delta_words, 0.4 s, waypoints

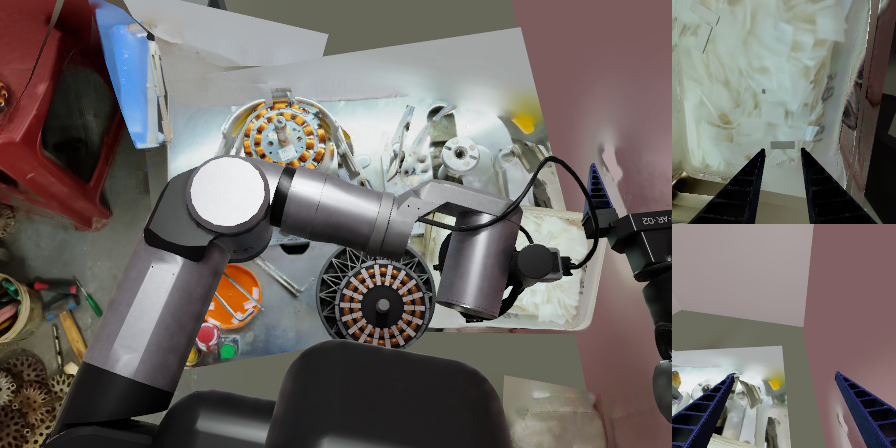R 376 756 240, -10 27 96, 99 -2 11, 103. L 195 921 114, 21 98 1, 4 0 -100, 38. Camera 1036, 0 98 21, 100 0 0

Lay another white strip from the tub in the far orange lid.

L right 1 down 14 away 1 tipaway 0 open 1
